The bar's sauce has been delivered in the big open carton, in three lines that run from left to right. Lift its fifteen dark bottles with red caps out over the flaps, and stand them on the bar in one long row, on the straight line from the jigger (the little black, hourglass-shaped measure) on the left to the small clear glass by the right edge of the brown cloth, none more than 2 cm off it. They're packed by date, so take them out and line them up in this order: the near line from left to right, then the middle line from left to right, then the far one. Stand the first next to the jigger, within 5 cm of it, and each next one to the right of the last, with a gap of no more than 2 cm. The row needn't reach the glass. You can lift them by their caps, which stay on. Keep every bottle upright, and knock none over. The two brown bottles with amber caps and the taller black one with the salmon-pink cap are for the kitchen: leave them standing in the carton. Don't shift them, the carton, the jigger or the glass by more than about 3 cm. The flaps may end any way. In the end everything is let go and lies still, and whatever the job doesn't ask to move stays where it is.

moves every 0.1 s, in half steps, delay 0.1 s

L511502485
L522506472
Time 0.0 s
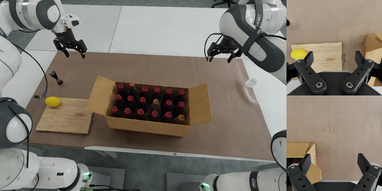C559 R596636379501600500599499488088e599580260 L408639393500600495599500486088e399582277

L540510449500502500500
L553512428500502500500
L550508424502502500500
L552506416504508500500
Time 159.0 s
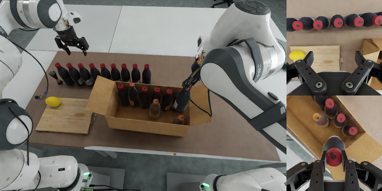C559 R546620333488599511576502565031e602580222 L410637395500600499600500490087e400581277

R460376577506506498490
R458418603504504498490
R463450619504504496490
R471470625504504496490
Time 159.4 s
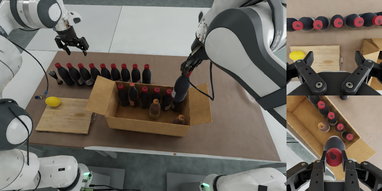C559 R540607342487599511575502566031e599579233 L410637395500600499600500490087e400581277

R485476591504506496490
R490484585504506498490
R494488583506506498490
R495494591508506497490
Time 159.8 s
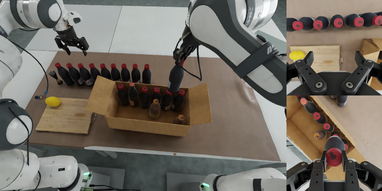C559 R536608356488599509576503565031e595578247 L410637395500600499600500490087e400581277

R497490572508506497490
R496500579508504497490
R496508585510504497490
R495516595510504499490
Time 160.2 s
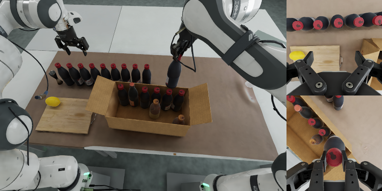C559 R536612365488599508576504565031e592580256 L410637395500600499600500490087e400581277

R496508579512502499490
R496514579512502499490
R498518580512502497490
R498526584512500497490
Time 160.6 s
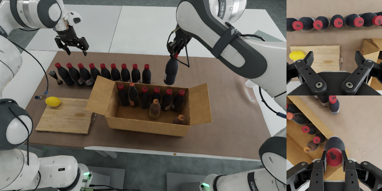C559 R535618375488599508577504564031e591582264 L410637395500600499600500490087e400581277

R499514570512500497490
R497522572510500499490
R497528572512500499490
R496536579512498499490
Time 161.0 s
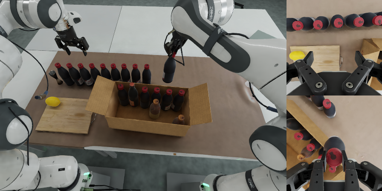C559 R534626383488599508577504563031e589585271 L410637395500600499600500490087e400581277

R499524564512498497490
R497530562512498497490
R495534563512500497490
R495542567512500497490
